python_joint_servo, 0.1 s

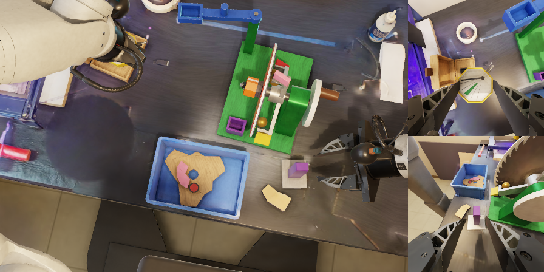R joints -47 -14 24 -99 32 -5 67, 312 -191 113, -12 70 -70, 99 16 -1, 45. L joints -44 -53 70 -105 -139 31 16, 463 230 172, 28 -3 -96, -32 -95 -6, 66. Camera 107 1 1068, 23 4 -97, 18 -98 0
right.servo_j([-0.814, -0.251, 0.426, -1.725, 0.552, -0.087, 1.168])
right.gripper.move(0.045)
left.servo_j([-0.770, -0.933, 1.219, -1.835, -2.425, 0.543, 0.280])
left.gripper.move(0.066)

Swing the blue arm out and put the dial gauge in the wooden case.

right.gripper.move(0.047)
left.servo_j([-0.726, -0.942, 1.217, -1.819, -2.594, 0.469, 0.389])
left.gripper.move(0.026)
